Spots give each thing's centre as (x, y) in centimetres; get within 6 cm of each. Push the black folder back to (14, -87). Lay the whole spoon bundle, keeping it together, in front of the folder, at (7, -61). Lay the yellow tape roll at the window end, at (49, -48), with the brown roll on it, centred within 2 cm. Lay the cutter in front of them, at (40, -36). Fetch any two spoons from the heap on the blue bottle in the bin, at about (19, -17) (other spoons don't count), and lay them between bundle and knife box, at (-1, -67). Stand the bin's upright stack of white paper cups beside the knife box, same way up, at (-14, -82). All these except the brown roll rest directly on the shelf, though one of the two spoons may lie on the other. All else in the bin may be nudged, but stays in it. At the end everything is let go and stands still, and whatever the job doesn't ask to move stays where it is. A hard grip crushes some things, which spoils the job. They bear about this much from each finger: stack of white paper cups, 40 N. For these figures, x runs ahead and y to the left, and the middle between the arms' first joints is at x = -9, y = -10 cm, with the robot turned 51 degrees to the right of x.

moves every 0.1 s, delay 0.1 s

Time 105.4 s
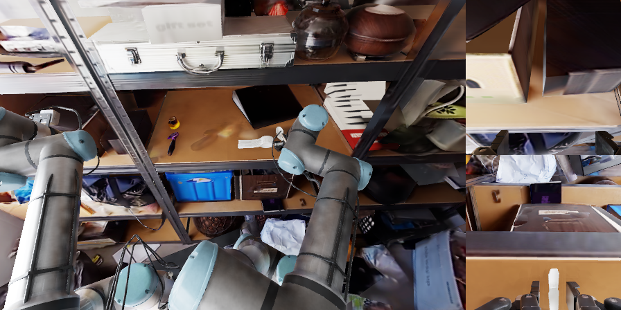C548 R552655395499590544400500497030 L362630374501588548600498500088

hold
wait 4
R501495500
R501491500
R501487499502500500509
R501484498504500500509
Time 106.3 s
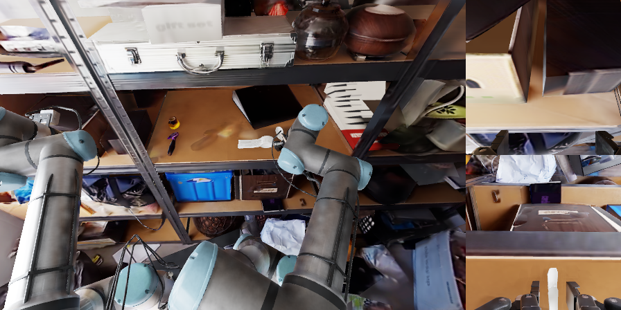C548 R551654394499590544400500497030 L362630374501588548600498500088

R500483496507500500520
R500483494509500500520
R500483493510500500528
R500484493511500500524
R500484492512500500530
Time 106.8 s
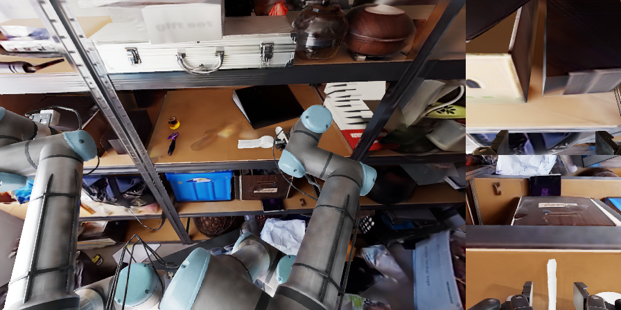C548 R552649393498586550400500497047 L362630374501588548600498500088

R500484492512500500525
R500484492513500500531
R500484492513500500525
R500488494510500499519
R500491496506500499513
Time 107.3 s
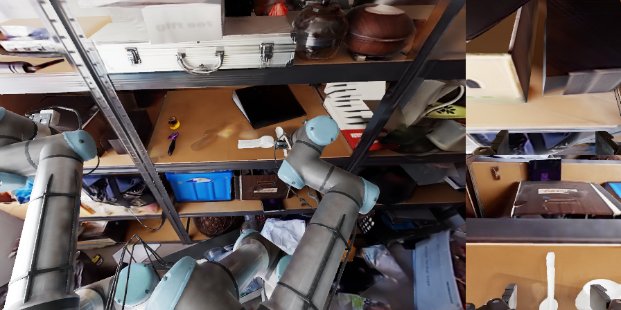C548 R552644391498579561400499497078 L362630374501588548600498500088

R501495498503500500506
R501498499
hold
hold
hold
